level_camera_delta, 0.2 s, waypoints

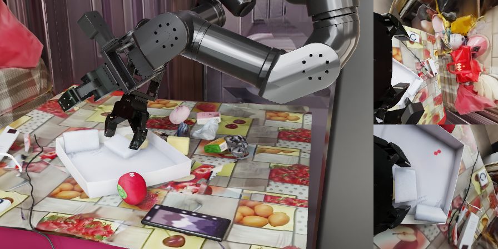R -173 487 1148, -32 90 -29, -67 0 74, 102. L -242 313 983, -75 58 33, 41 1 91, 107. Camera 510, 0 35 94, 100 -1 0

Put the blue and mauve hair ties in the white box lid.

R507485504500500500501
